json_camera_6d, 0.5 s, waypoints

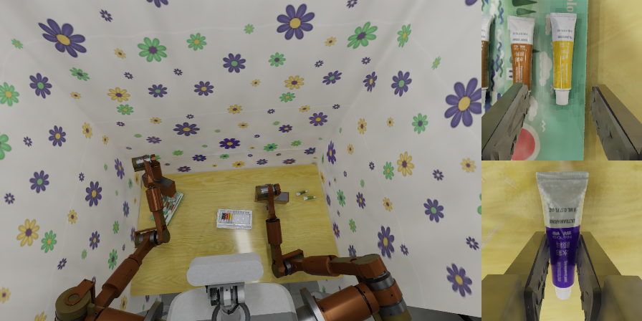R 142 214 1238, -3 34 94, -100 -8 0, 12. L -411 193 1242, -10 70 71, -92 -33 19, 30. Camera 1255, -1 -45 -89
{"right": {"position": [0.142, 0.214, 1.238], "rotation": [-0.071, 0.937, -0.341, -0.997, -0.076, -0.001], "gripper": 0.012}, "left": {"position": [-0.411, 0.193, 1.242], "rotation": [-0.366, 0.633, -0.682, -0.925, -0.329, 0.190], "gripper": 0.030}}

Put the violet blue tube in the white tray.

{"right": {"position": [0.049, 0.244, 1.219], "rotation": [-0.060, 0.958, -0.279, -0.998, -0.058, 0.019], "gripper": 0.006}, "left": {"position": [-0.411, 0.192, 1.242], "rotation": [-0.365, 0.633, -0.683, -0.925, -0.328, 0.190], "gripper": 0.031}}
